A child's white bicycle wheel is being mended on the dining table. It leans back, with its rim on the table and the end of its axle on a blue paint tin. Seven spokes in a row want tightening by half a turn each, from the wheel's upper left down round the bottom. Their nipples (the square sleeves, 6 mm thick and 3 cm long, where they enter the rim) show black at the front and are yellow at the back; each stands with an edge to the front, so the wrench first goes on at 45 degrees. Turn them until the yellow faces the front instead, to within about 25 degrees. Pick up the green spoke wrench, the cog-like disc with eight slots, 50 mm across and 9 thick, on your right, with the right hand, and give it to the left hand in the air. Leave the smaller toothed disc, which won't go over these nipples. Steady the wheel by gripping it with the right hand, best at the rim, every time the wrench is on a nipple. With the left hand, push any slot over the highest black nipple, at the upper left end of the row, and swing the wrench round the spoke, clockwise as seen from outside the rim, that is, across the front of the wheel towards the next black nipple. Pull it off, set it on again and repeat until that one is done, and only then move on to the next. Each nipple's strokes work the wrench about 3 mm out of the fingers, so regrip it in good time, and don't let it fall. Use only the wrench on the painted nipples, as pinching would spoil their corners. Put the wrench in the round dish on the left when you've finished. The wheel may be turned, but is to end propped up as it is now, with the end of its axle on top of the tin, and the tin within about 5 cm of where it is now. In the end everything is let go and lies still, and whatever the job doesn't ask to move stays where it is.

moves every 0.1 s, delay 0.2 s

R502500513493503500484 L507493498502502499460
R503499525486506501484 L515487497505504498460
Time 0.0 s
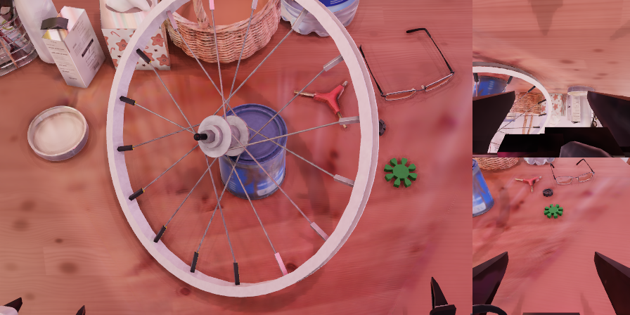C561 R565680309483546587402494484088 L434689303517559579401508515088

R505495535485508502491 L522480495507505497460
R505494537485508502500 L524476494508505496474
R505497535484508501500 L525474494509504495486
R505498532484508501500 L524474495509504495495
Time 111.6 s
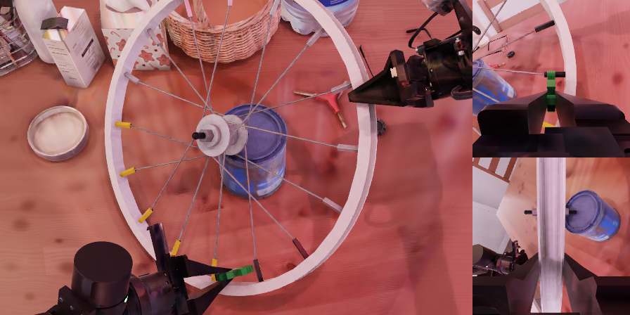C561 R530643351417555509447428455022 L493686313579544542524540411009

L506501502
L511501503
L511499504498496507491
L508497504496492514491
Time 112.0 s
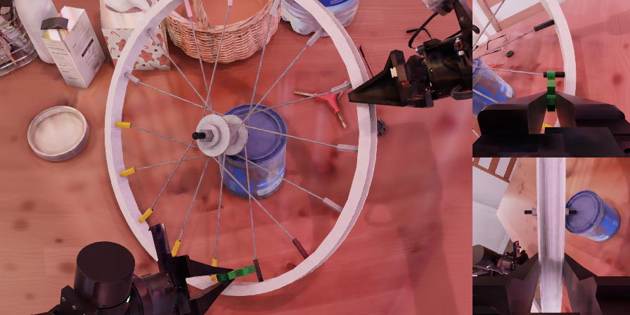C561 R530643351417555509447428455022 L494686313580545541524539411009

L502498502494490519491
L500499499494491520491
L499498498494491520491
L499498498494490521491
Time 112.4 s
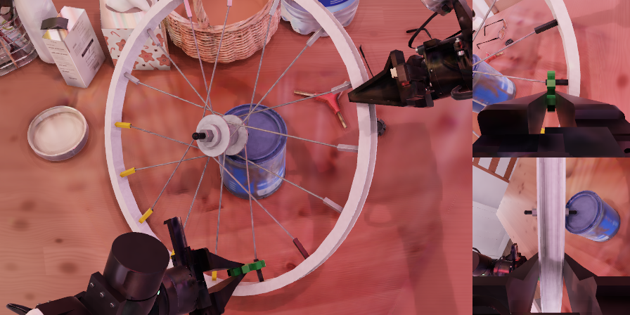C561 R530643351417555509447429454022 L497685314567559545525539411009

L499499498493490521491
L499499498493490521491
L499499498494490520491
L499499498494490521491
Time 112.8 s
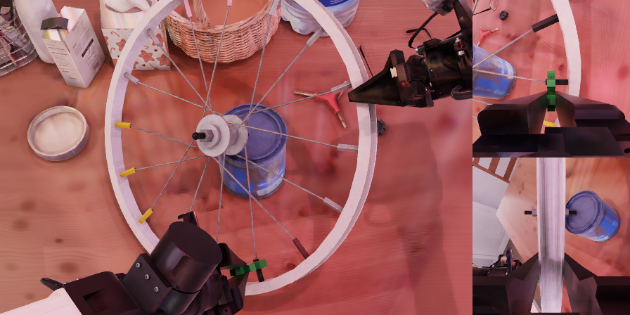C561 R530643351417555510447429454022 L497684314544577546525539411009

L499499498494490521491
L499499498494491521491
L499499498494491521491
L499499498494490521491
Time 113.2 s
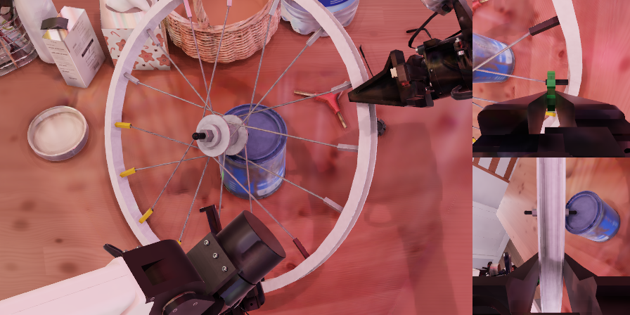C561 R530643351417555510447429454022 L498683314517589543525538411009

L495497496498496506491
L491495494503503491491
L490493493504507485491
L490492494504508487491
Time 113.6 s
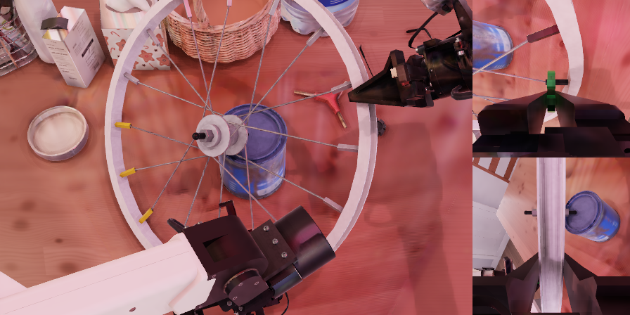C561 R530643351417555510447429454022 L499682313502591540526538411009

L492494497504506490491
L494496498503505494491
L496498499504506491491
L496499499506507486491
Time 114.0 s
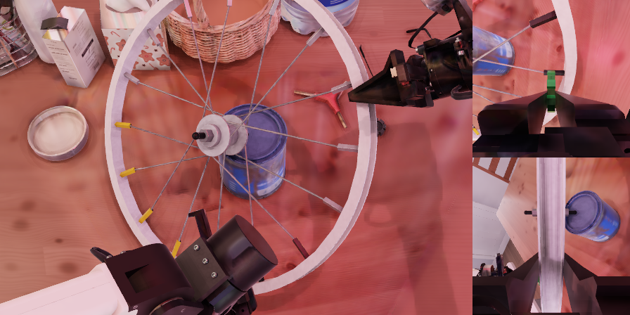C561 R530643351417555510447429454022 L496680311521588543526537411009

L499497500507509482491
L503496502507510481491
L504497503507510481491
L504498503508510481491
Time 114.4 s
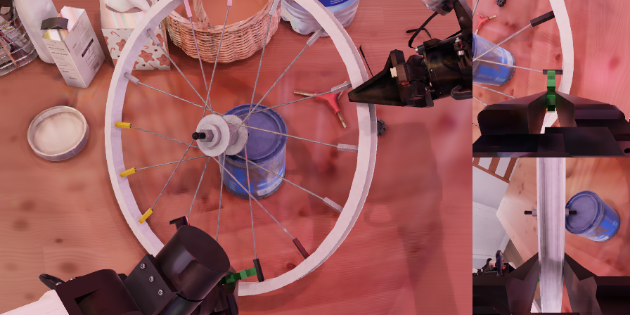C561 R530643351417555510447429454022 L494680310541579545526537411009

L504498503508510481491
L505497503508509480491
L505497503508509479491
L506497504508510479491
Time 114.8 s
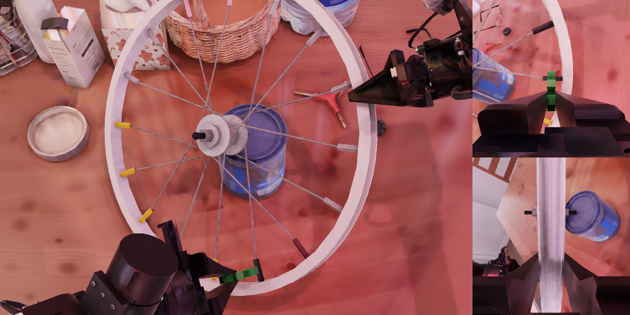C561 R530643351417555510447429454022 L494681310563564544525537411009

L505495503506507487491
L504493501505503494491
L502495501503501498491
hold
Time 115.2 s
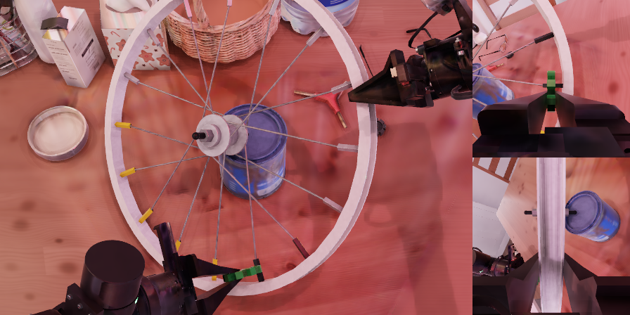C561 R530643351417555510447429454022 L496682311578546542525537411009

hold
hold
hold
L504503503
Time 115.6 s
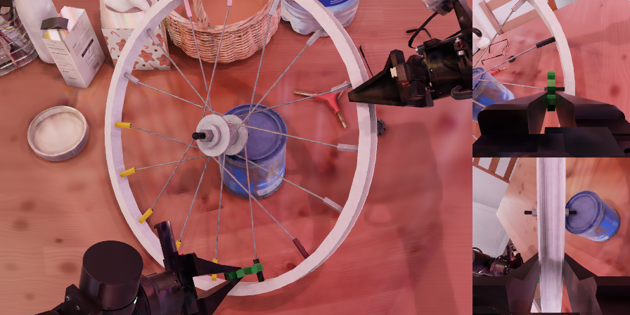C561 R530643351417555510447429454022 L496681311579545542525538411009

L507507506
L508505506499497506491
L506502504497494513491
L503501502495491518491
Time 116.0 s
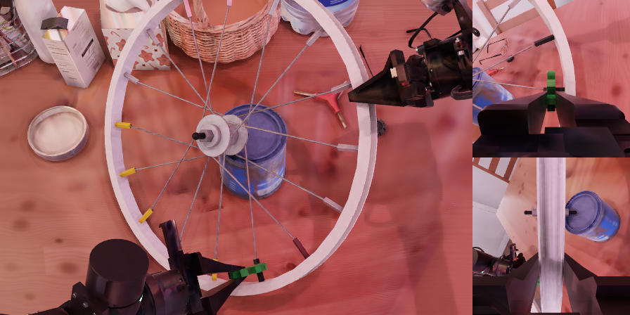C561 R530643351417555510447429454022 L497682313578546542525539411009

L502500500493491519491
L502499499493490520491
L502500499493490520491
L501500499494490520491
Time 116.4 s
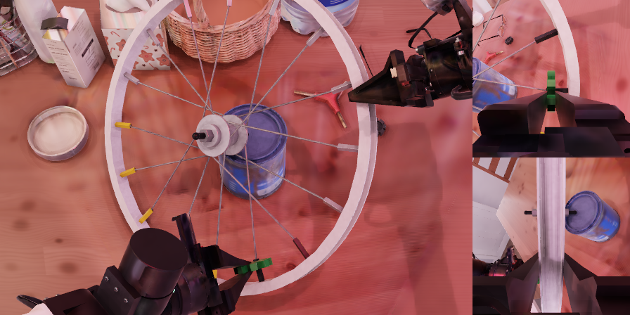C561 R530643351417555510447429454022 L499683314562564546525539412009

L501500499494490520491
L501500500493490520491
L501501499493490520491
L501501499494490520491
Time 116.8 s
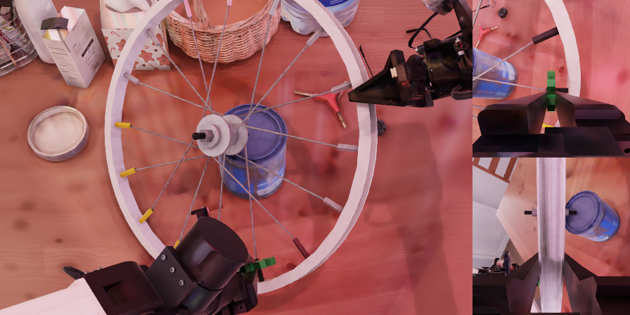C561 R530643351417555510447429454022 L500682314538580546525539411009

L501501499494490520491
L500501499494490520491
L500501499494490520491
L499497497499496506491
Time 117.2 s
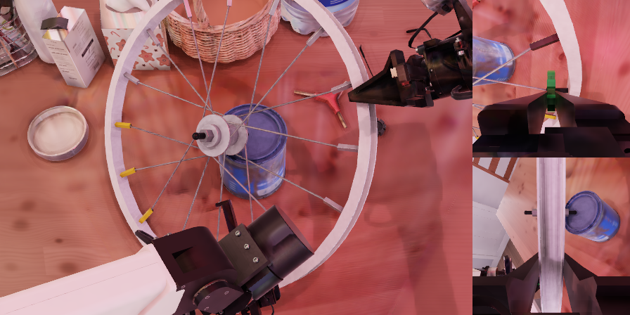C561 R530643351417555510447429454022 L502682314511590542525538411009

L498493495503503491491
L498487493505507483491
L499482492505509481491
L492489494506509482491
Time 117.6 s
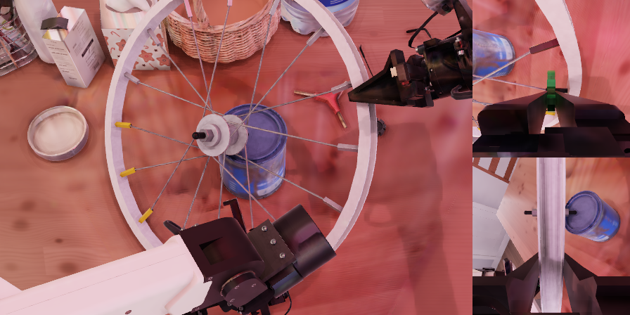C561 R530642351417555510447429455022 L502681313508591542526538411009

L485496496506509482491
L482503499507509482491
L484506500507509482491
L492503501505506488491
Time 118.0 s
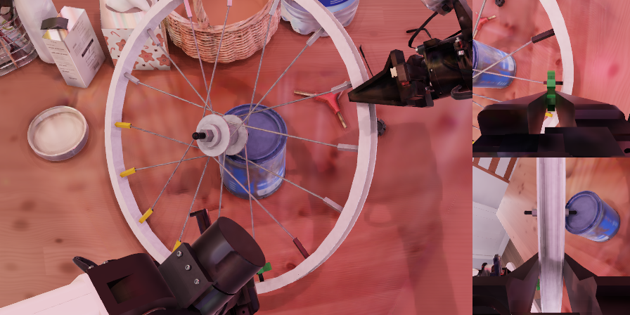C561 R530642351417555510447429454022 L498678310535583545526537411009

L496504503505506488491
L495506504505506487491
L493508503505505488491
L498503504505506488491
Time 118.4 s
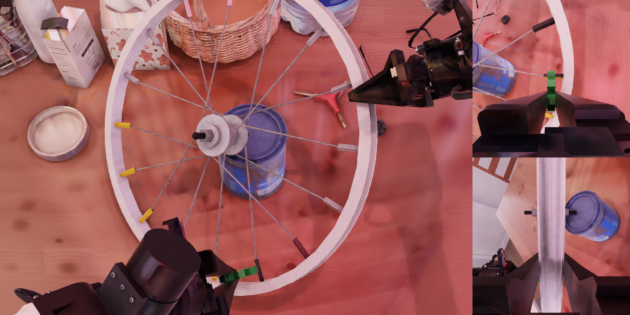C561 R530642351417555510447429454022 L493681310552572545525538411009

L501502504505506488491
L501502504505505488491
L501502502504504490491
L503502503505506488491
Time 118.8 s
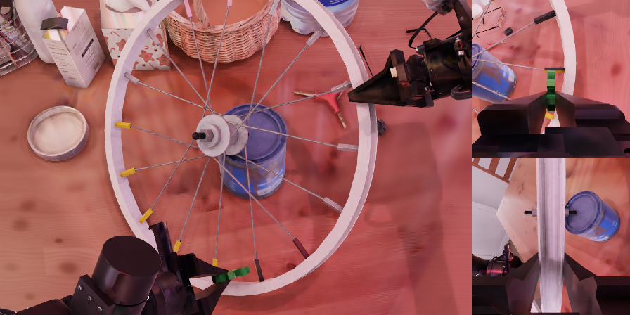C561 R530642351417555510447429454022 L492684311565561545525538411009

L504502504506508484491
L504499503505506487491
L504494501503503493491
L503494501502501497491
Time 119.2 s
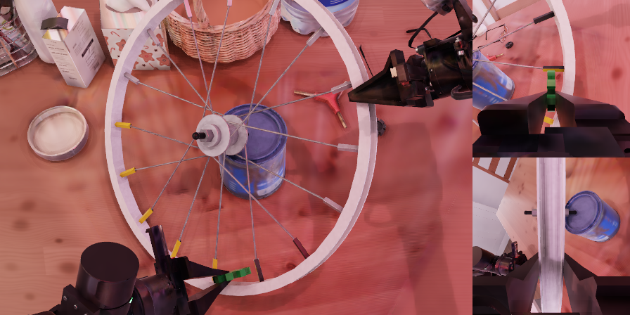C561 R530642351417555510447429454022 L492687312576549543525538411009

hold
hold
hold
hold
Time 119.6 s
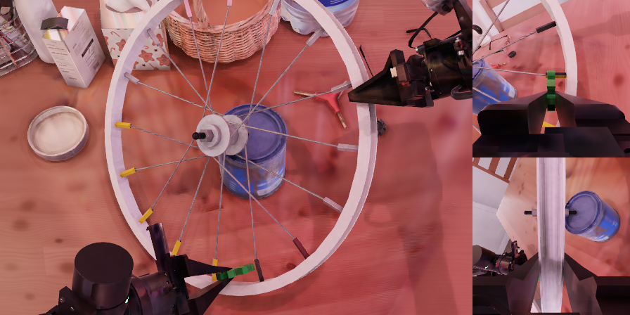C561 R530642351417555510447429454022 L493685313579544543525540412009

L505502501
L511502503
L511499504498496507491
L508496504497493513491
L503498502494491518491
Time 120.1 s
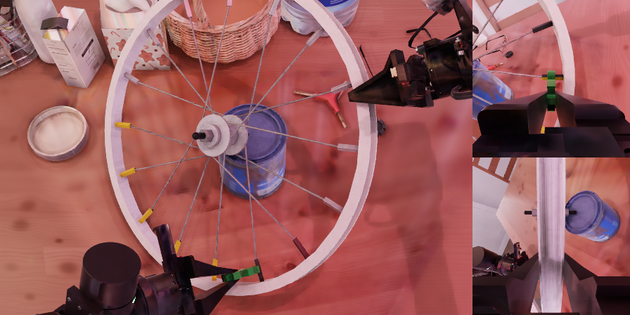C561 R530643351417555510447429454022 L495686313579546542525539411009

L501498499493491520491
L499498498493490521491
L499498498494490521491
L500498498494490520491
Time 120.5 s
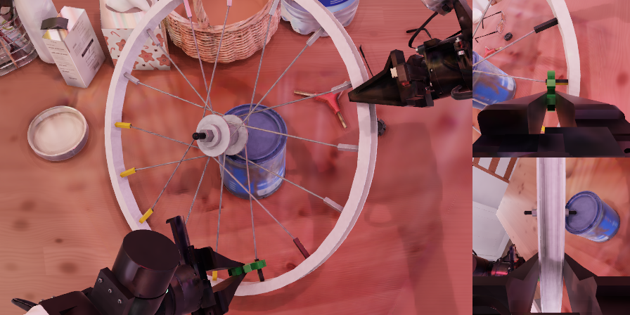C561 R530643351417555510447429454022 L497685314562564546525539411009

L500498498494490520491
L500499499494490521491
L500498499493490521491
L500499499494490520491
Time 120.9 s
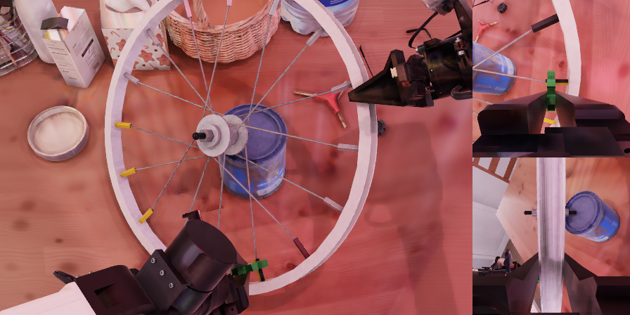C561 R530643351417555510447429454022 L498684314538580546525539411009

L500499498494490520491
L500499498494490520491
L500499498494490521491
L496497497499497506491
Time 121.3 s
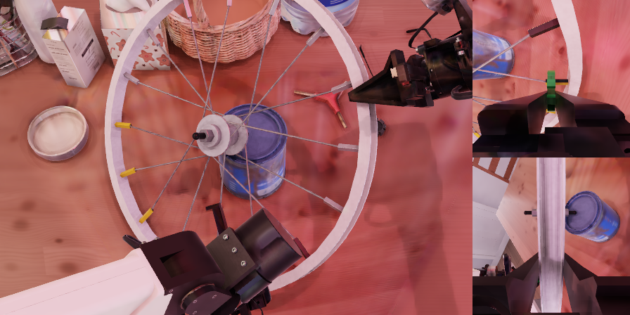C561 R530643351417555510447429454022 L499683314510590542525538411009

L492495495503503491491
L490492492504507485491
L490491495505507487491
L491494497505506490491
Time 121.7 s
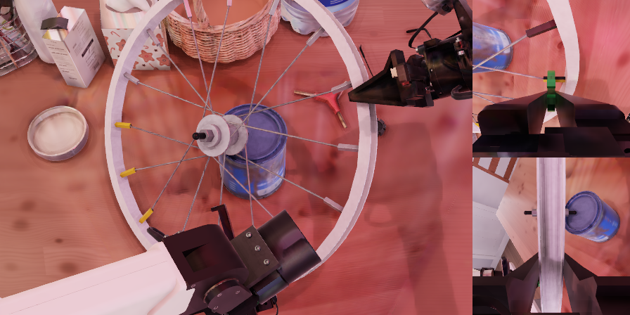C561 R530643351417555510447429454022 L498681312508591541527538411009

L494496498503504494491
L496497499504506491491
L497498499505508486491
L499497501507509482491
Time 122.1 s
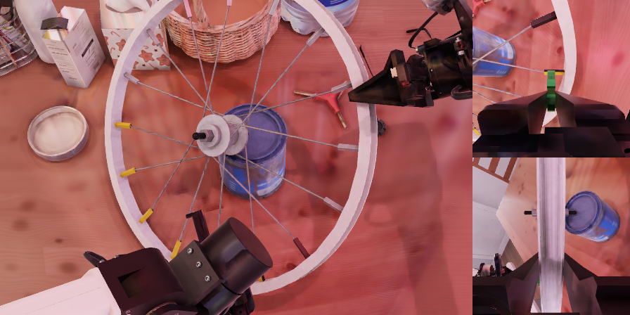C561 R530643351417555510447429454022 L495679310524587544526538411009

L502497503508509481491
L503497503508510481491
L504497503508510481491
L505497503508510480491
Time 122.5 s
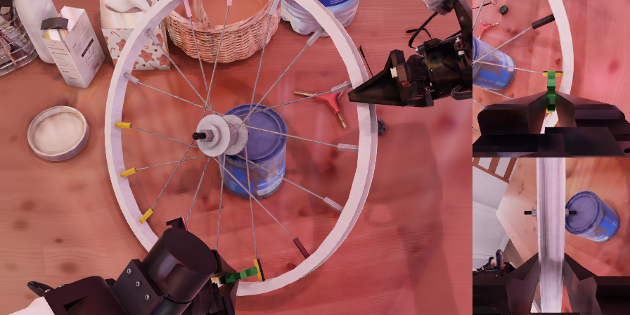C561 R530643351417555510447429454022 L494680310546576546526537411009

L505497504508510480491
L506497504508510479491
L506496504508509479491
L505495502506506486491
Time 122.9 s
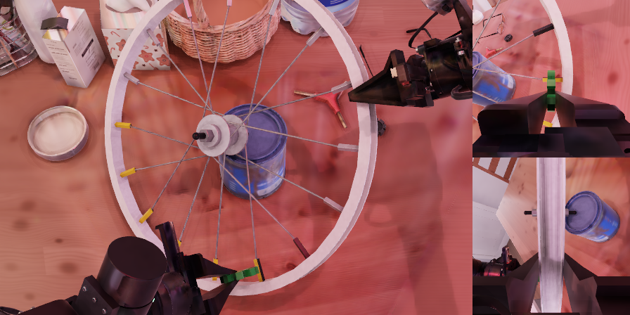C561 R530643351417555510447429454022 L494682311568559544526537411009

L504492502505503493491
L503494501503501498491
hold
hold
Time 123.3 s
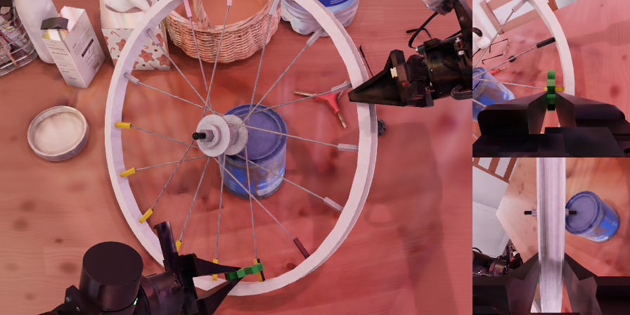C561 R530643351417555510447429454022 L496681311579545543526538411009

hold
L503505503
L506510506
L507507506499497507491
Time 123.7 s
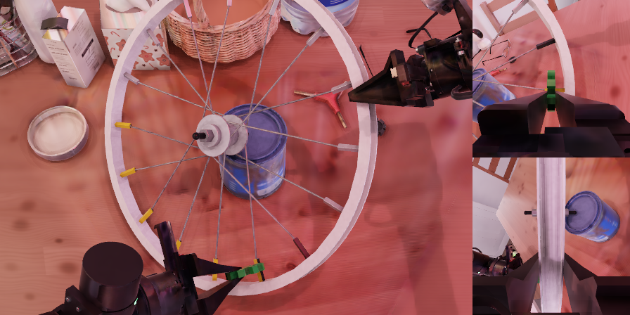C561 R530643351417555510447429454022 L496681311579545542526539411009

L506502505497494513491
L503501503495491518491
L502500500493491520491
L501499500493490520491
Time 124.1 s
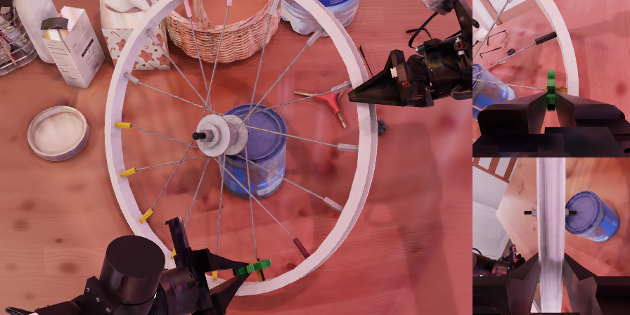C561 R530643351417555510447429454022 L498683314572553545525540412009

L501500500493490520491
L501500500493490520491
L501500500494490520491
L501501500494490520491
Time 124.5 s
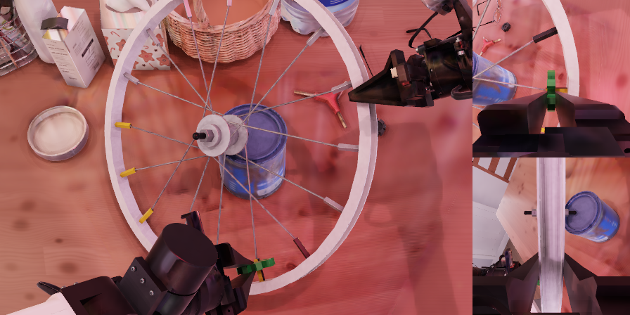C561 R530643351417555510447429454022 L500682314550573546525539411009

L501501499494490520491
L501501499493490520491
L500501499493490520491
L500502499494490520491
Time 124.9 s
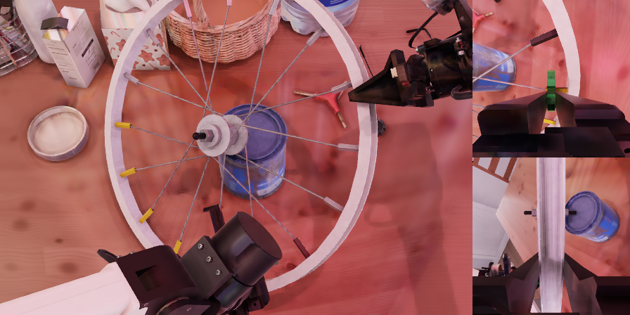C561 R530643351417555510447429454022 L501682314524586545525539411009

L500502499494490521491
L499497498498496506491
L498493496503503491491
L498487493505507482491
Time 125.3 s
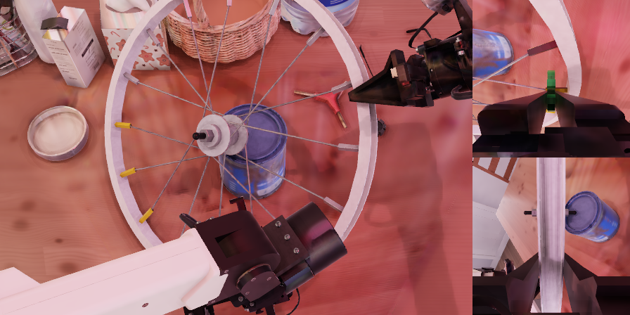C561 R530643351417555510447429454022 L502682314499592540525539411009

L498483493506509481491
L496481491506509482491
L494478491506509482491
R501501497501501501490 L491488495506508485491
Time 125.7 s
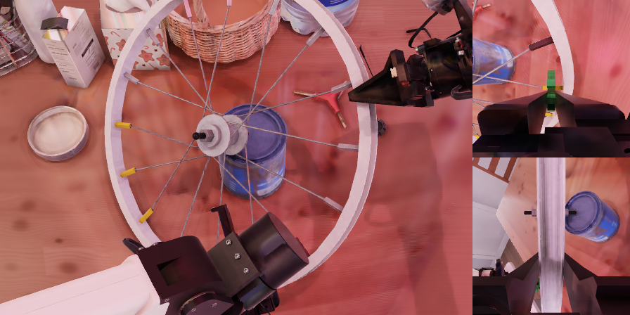C561 R530643351417555510447429454022 L502678311522587544526538411009

R501503493502503502490 L489500500505508489491
R502505489504505504490 L489508502505507492491
R502507487505507505490 L490506502505507492491
R502509484507509506490 L490505503505507491491
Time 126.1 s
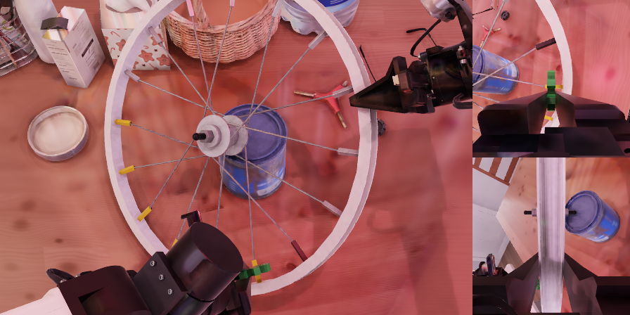C561 R530643349417554513447429454022 L498675309541579546524539411009

R501511483508511507490 L489505503505507491491
R500512483509512508490 L489505502505508492491
R499511484509512508490 L490505502505508492491
R498511485508512508490 L491504502505508491491
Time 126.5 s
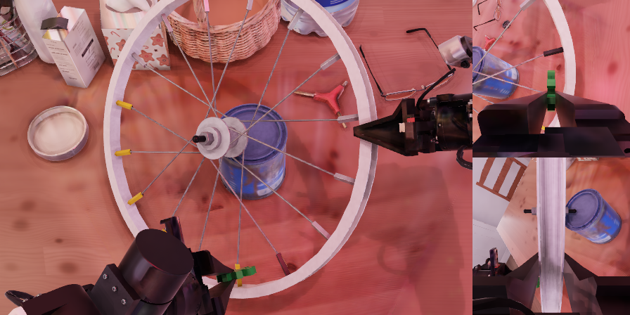C561 R531648341415546526447429453022 L493678310553571546521541411009

R498509487508511507490 L492504502505507492491
R498505492506508505490 L495501501504505494491
R499504494505507504490 L495501501504505494491
R499503495504506504490 L494502501503505494491
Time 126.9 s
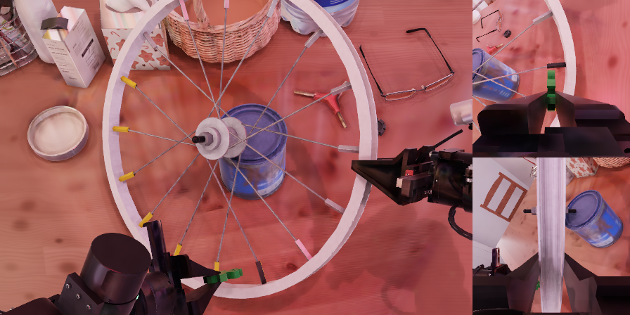C561 R530653334416535541447429453022 L489681310563564544518543412009

R499503496504506504490 L494502501503505495491
R500501498503505503490 L497499501503504496491
R500499499502504502490 L497500501503503496491
R500499499502503502490 L496501501502503496491
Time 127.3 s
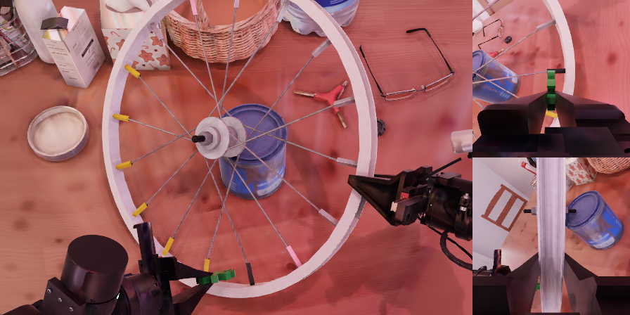C561 R530656331417530548447429453022 L486683310569558542516544412009

R500499499502503502490 L495502501502504495491
R501499499502503502490 L495502500503504495491
R501498500501503502490 L497500499502503497491
R501497501 L500498500
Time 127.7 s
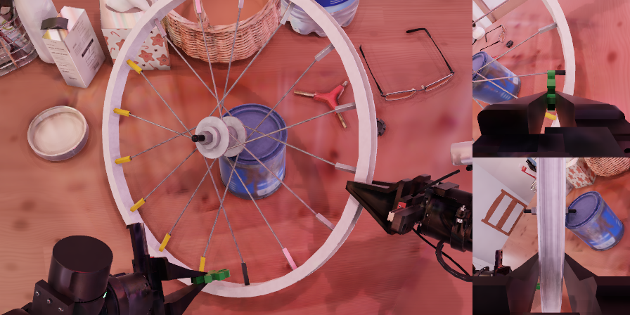C561 R529657330418528550447429454022 L484684311573554541516546412009

R502496502 L501498500
R502496502 L501498501
R502496502 L501498501
R502496502 L501498501
